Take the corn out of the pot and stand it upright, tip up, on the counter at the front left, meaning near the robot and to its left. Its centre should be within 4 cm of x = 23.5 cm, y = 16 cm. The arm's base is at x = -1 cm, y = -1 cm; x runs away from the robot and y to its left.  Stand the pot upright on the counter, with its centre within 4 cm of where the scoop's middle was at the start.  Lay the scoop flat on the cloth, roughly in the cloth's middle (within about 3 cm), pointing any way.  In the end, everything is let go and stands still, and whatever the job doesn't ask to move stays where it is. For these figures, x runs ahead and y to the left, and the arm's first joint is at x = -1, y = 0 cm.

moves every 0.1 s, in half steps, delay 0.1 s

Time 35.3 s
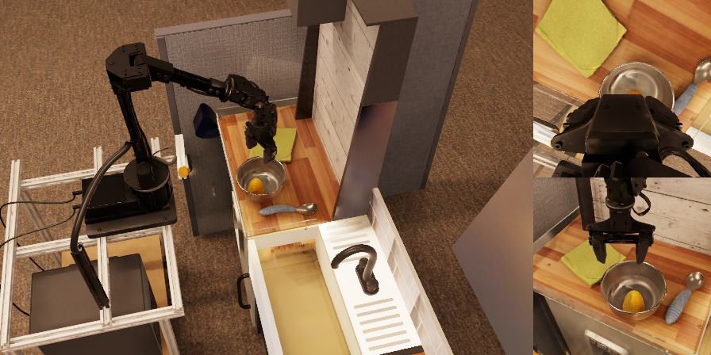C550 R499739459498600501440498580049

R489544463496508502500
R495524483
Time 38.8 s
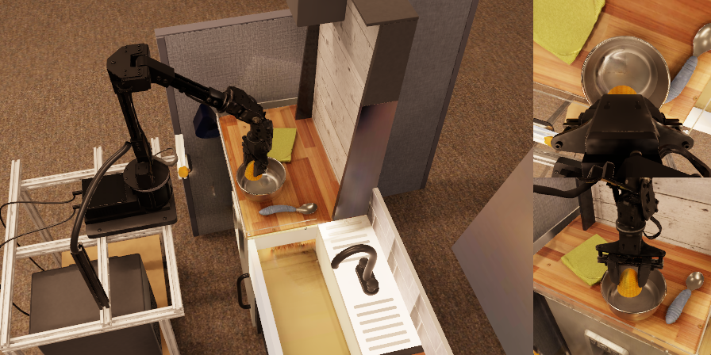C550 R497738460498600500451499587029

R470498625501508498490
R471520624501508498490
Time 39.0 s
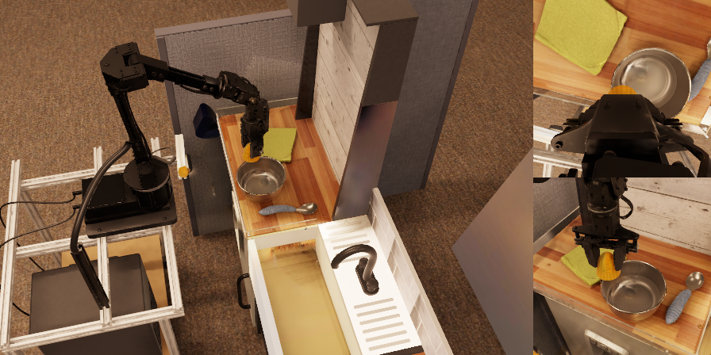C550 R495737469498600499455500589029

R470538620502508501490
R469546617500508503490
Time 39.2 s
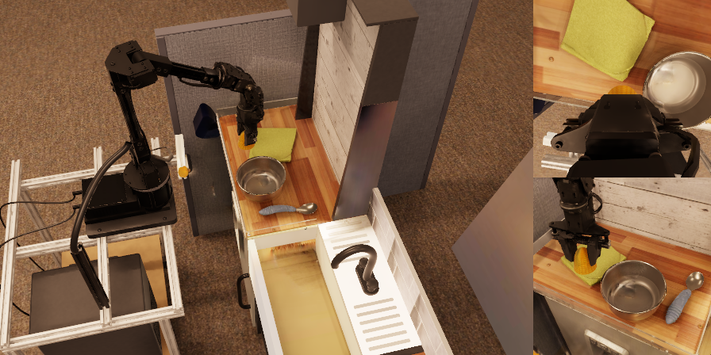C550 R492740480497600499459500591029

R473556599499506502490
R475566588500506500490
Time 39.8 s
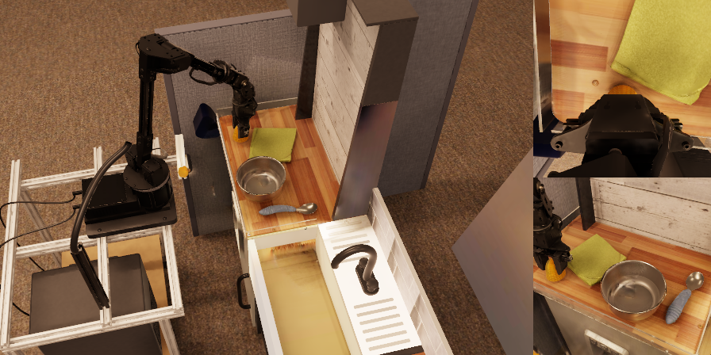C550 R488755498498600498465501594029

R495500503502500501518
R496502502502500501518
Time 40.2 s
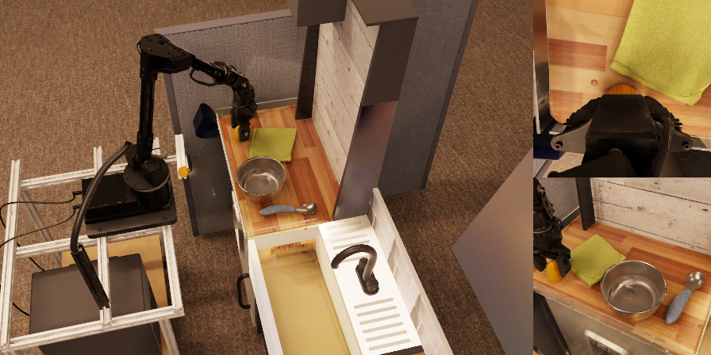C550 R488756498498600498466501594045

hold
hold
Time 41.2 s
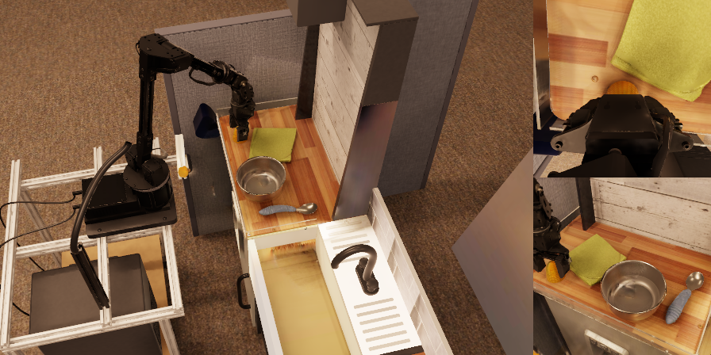C550 R487753498496600497465502594045

R537388455506508499500
R549412421503514503500
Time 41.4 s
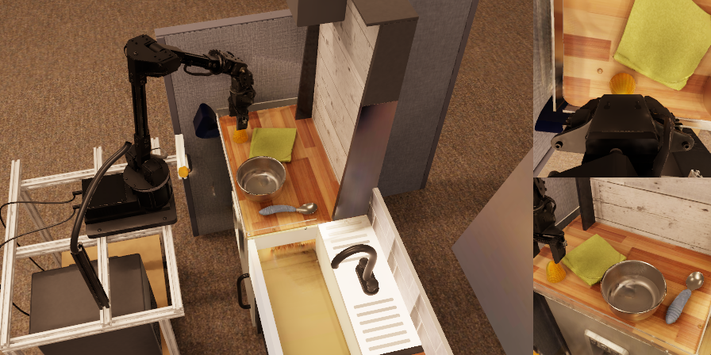C550 R487742496496600497464501593045

R563436397502522504500
R565466382499522507491
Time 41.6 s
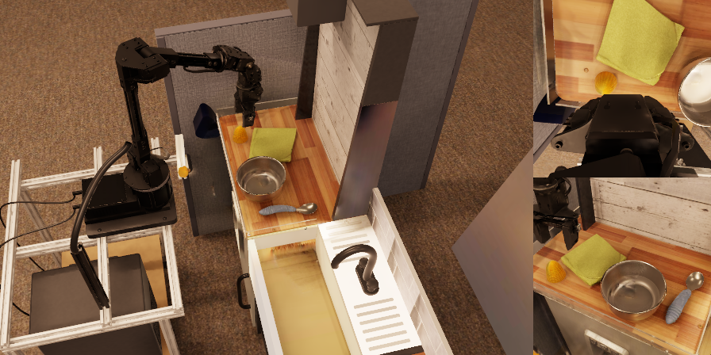C550 R494734486494600497469500595045

R566482378498524509491
R564494374497524510494
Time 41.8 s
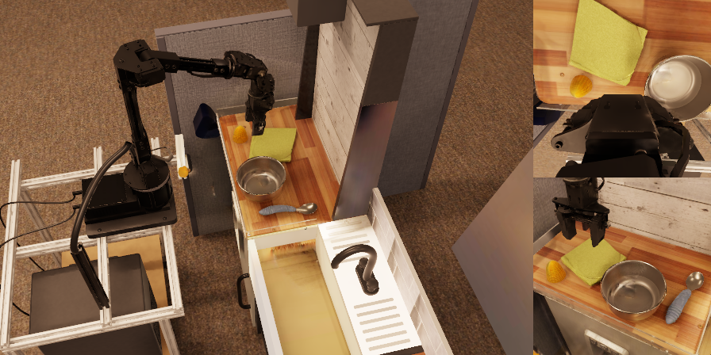C550 R499732477492600498473500596040

R565500372495522509500
R562516373497522510500
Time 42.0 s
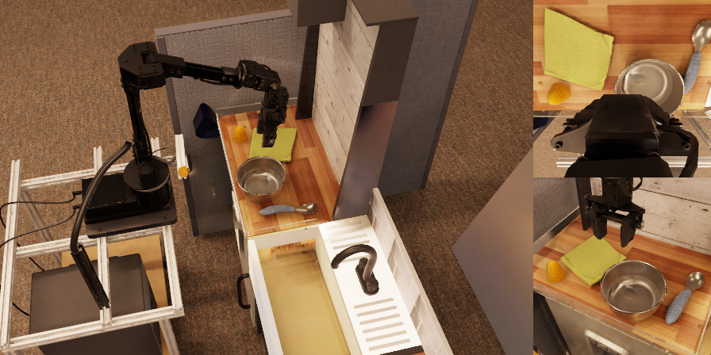C550 R505731466489599498480499598037

R561526374498524509500
R555552382497522507500
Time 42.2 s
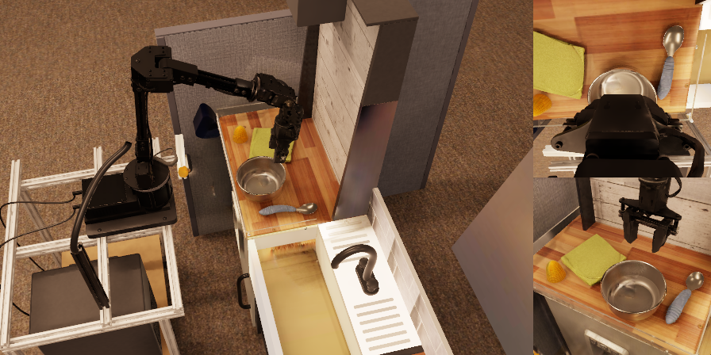C550 R513733453486599500489499599037

R552572392498518506500
R524580432499510507500
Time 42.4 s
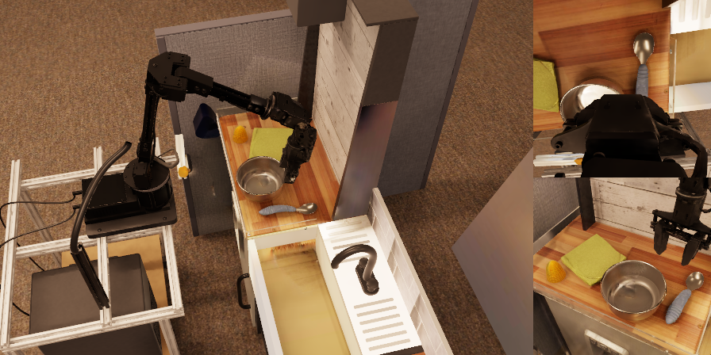C550 R516738445483598500493499600037

R504578467498506506500
R494546488
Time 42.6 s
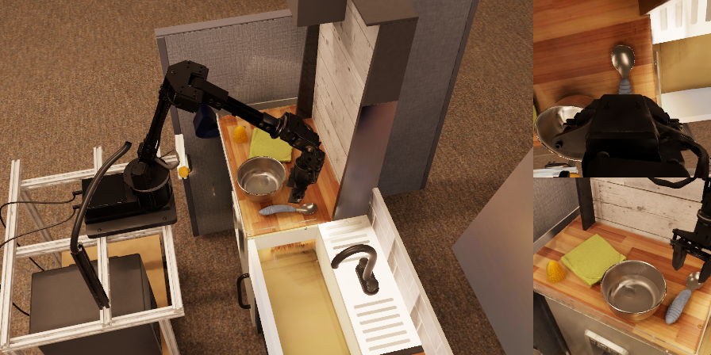C550 R519746439482598501497499600037

R494516492
R499502492
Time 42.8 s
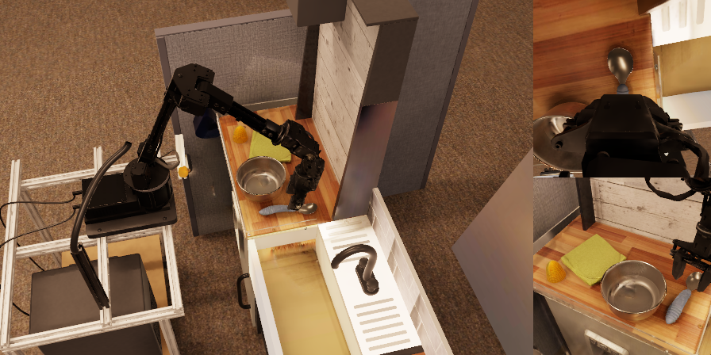C550 R519750439480598501498499600037

R501498493
R501500493
R501500493
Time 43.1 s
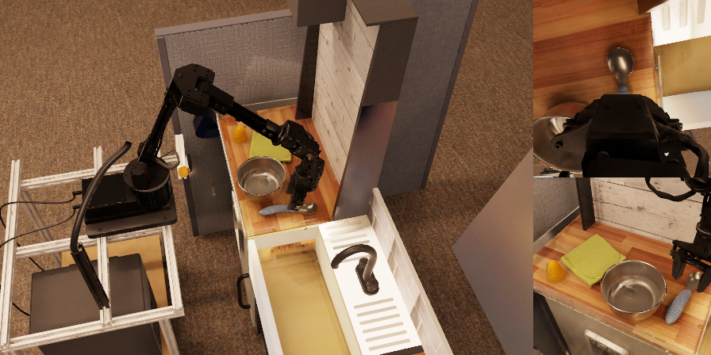C550 R519750439480598501497499600037

R499498494
hold
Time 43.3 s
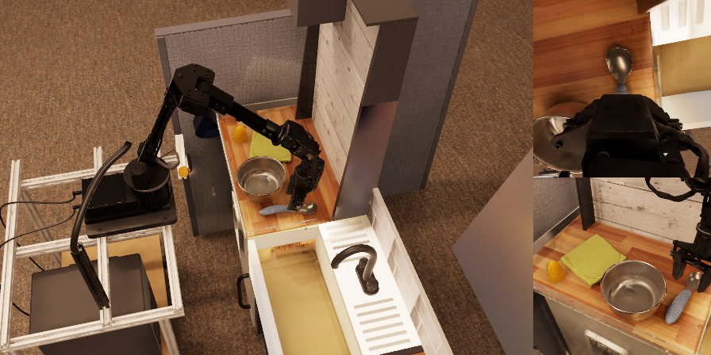C550 R519750439480598500497499600037

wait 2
R498520499
R498542499
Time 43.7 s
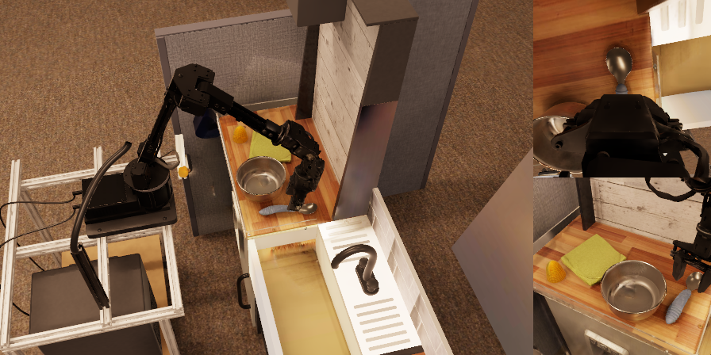C550 R519750439481598500497500600037

R493546499
R494540501
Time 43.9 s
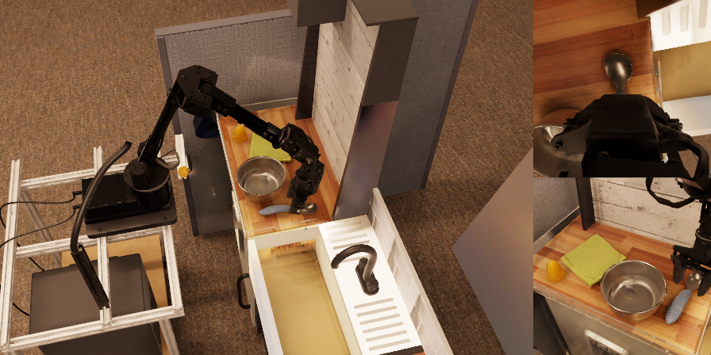C550 R519754439482598500497500600037

R496522499
R497508500
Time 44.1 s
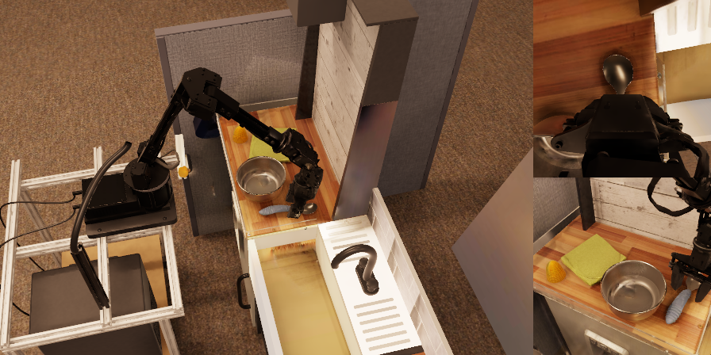C550 R519757439481598500497500600037

R498502499500500500464
R498502499500500500464
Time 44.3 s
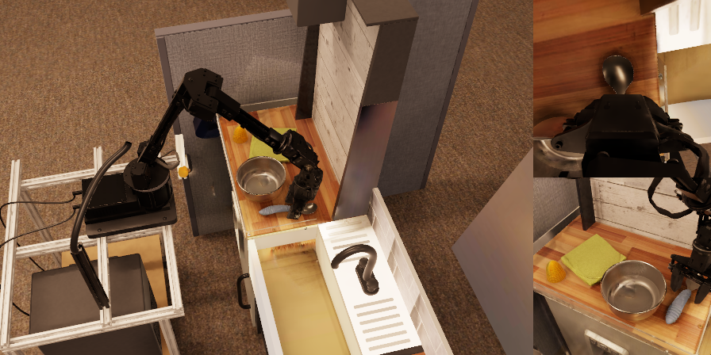C550 R518758439481598500497500600030

R498502499500500500478
R500500500500500500482
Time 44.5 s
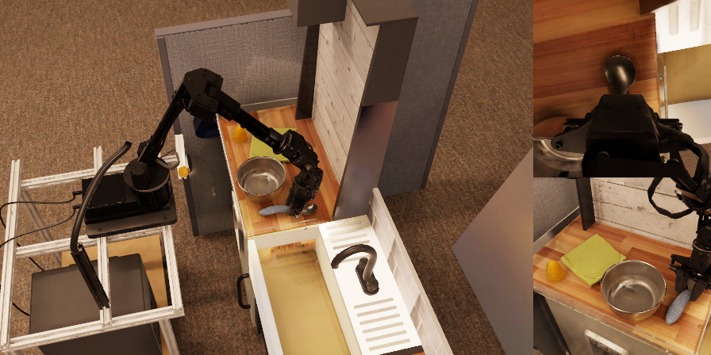C550 R519758439481598500497500600019

R499500502500500500482
R497502500500500500482
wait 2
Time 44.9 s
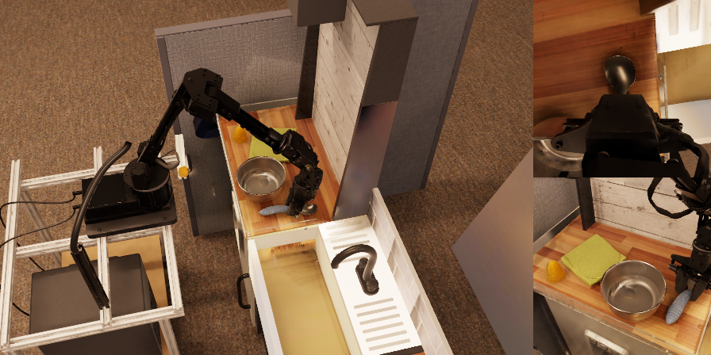C550 R519758439481598500497500600019

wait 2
R508464494
R514426489500500497490
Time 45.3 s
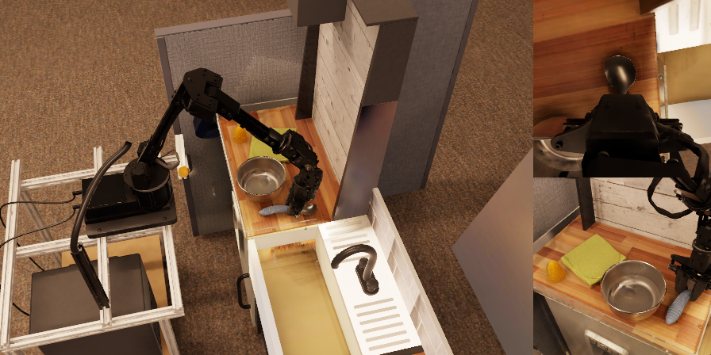C550 R518757439481598500497500600019

R515400494
R520380501501500493490
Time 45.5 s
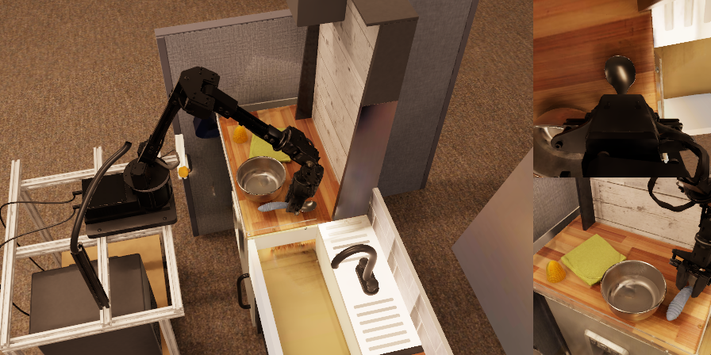C550 R518751438479598500497499600019

R505408551
R494436596503500497490
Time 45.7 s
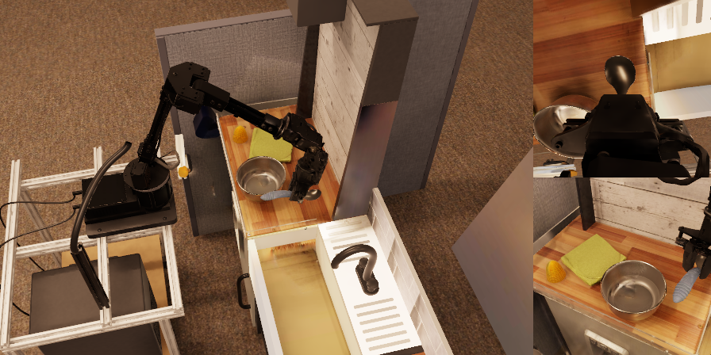C550 R520741438481598500498500600019

R486470622
R486492638504494498490
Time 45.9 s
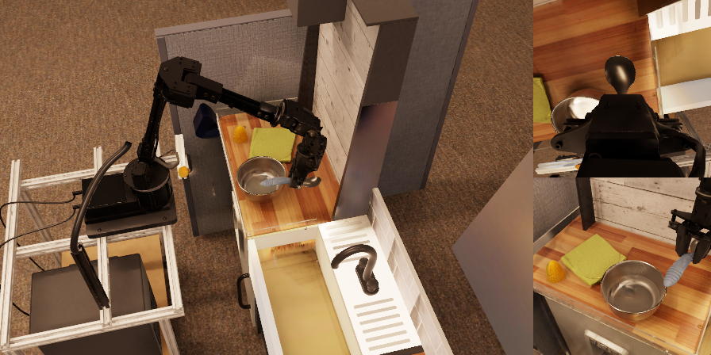C550 R519736445482598499500501600019

R482514633503496500490
R478528629502496504490
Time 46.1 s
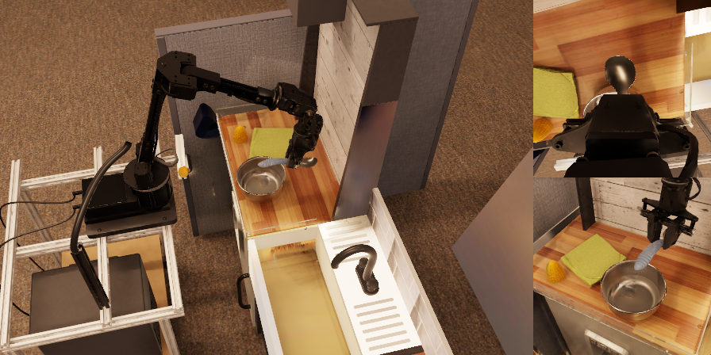C550 R518736458481598499500501600019

R482536627502496501490
R485540627
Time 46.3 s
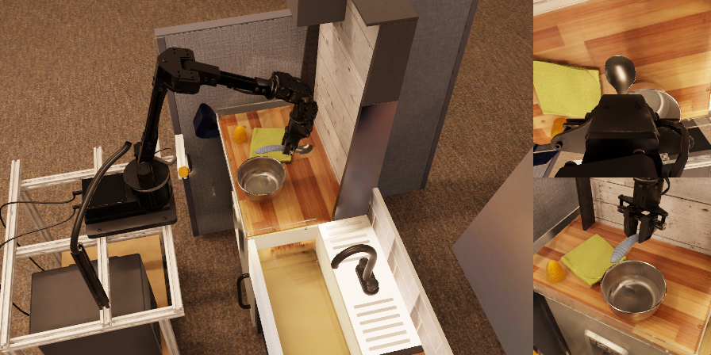C550 R516738470482598498500502600019

R486556610
R485572594
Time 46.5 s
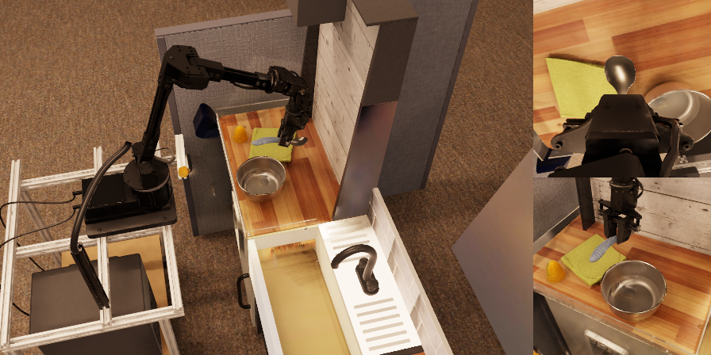C550 R514743480481598498499502600019

R486566553
R486554520502496504490
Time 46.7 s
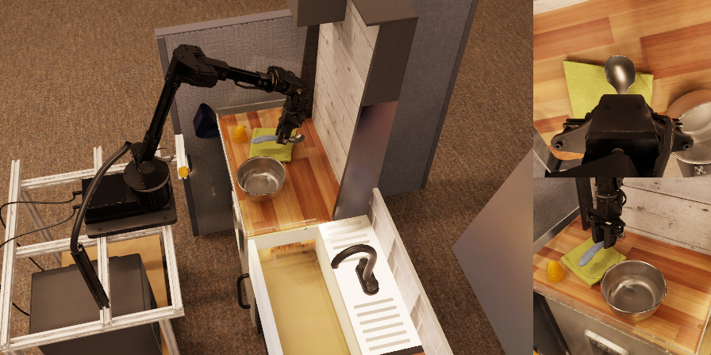C550 R513751487481598497498502600019

R492526506
R496506505
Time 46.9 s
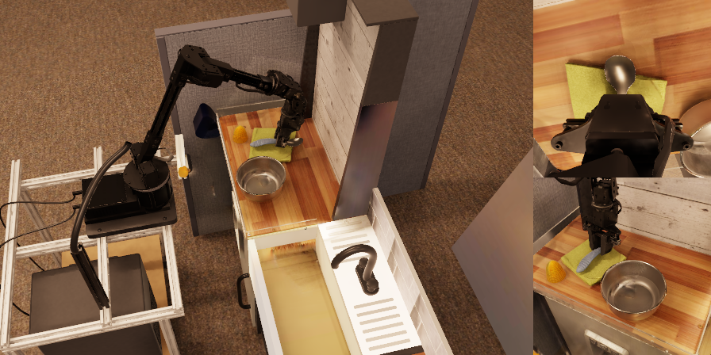C550 R513755489482598497497502600019

R498500506502500501516
R499498507503500500516
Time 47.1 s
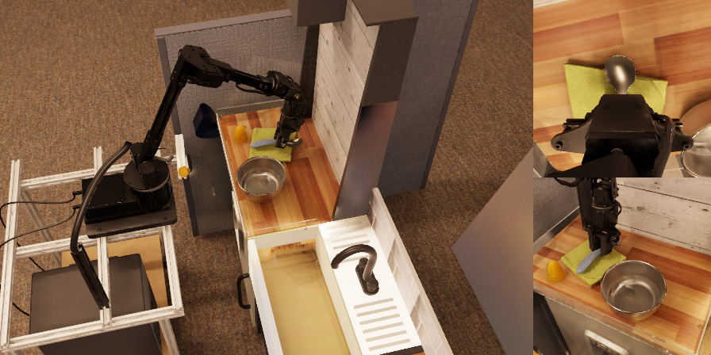C550 R512755489481598497498502600020

R498500506502500501514
R498500506
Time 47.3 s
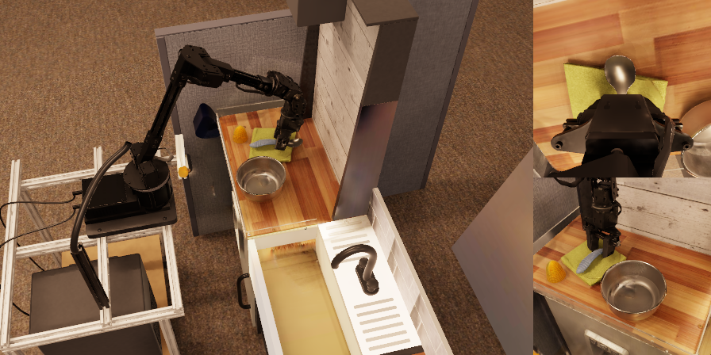C550 R512755489481598498498502600032

R499498504
R502498504
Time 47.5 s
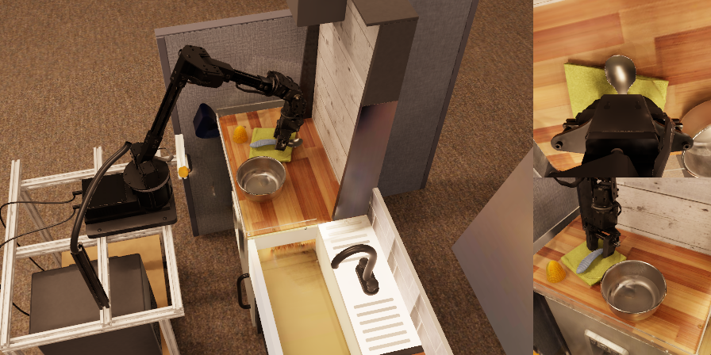C550 R512755489481598498498502600034

hold
hold
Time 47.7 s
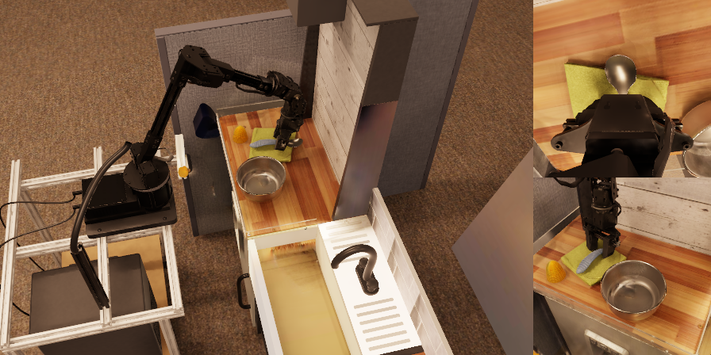C550 R512756489481598498498502600034

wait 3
R501464498500500497500
R505428494498502493500
R488410470489502488494
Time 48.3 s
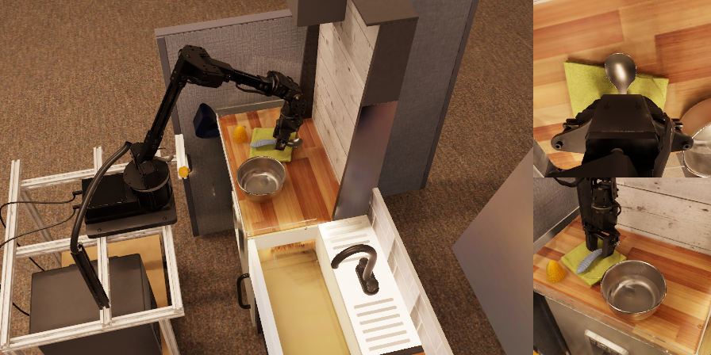C550 R512753489480598498498502600034

R472404449483502483494
R455442422475500477500
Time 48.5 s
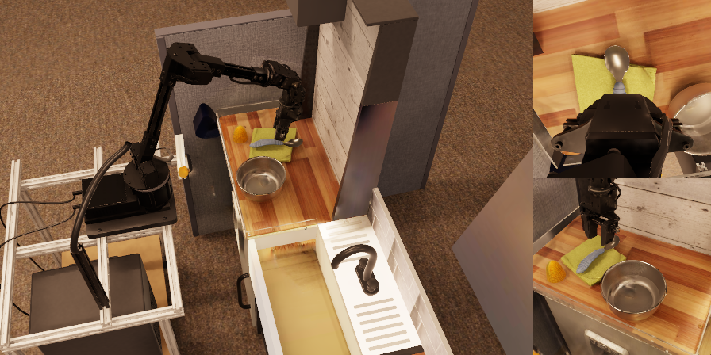C550 R511744486485599496499504600031

R451480408470500470500
R463520426478502482500
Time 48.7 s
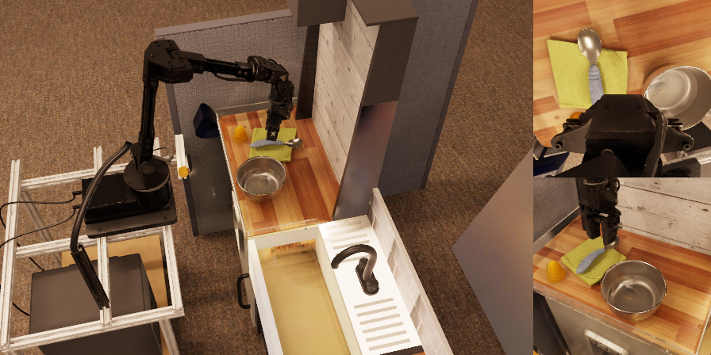C550 R506739478492599485500515599029

R481542451489504494500
R494532472494504498500
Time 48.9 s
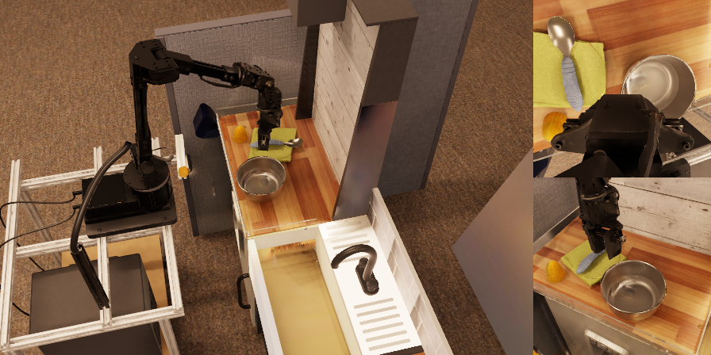C550 R502741472498598480501520598029

R497512487
R503500493
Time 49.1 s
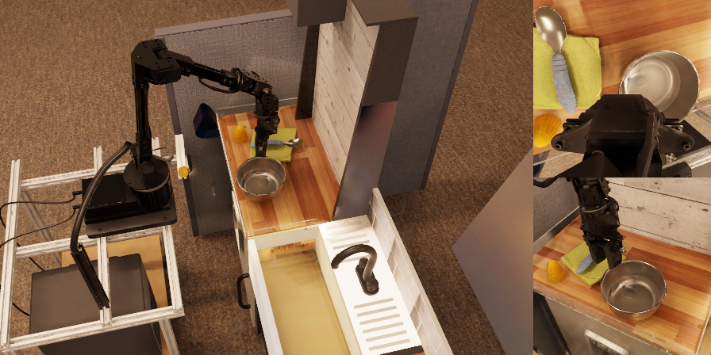C550 R501744471497598479501521598029

R503500493
R505500494
R505500494
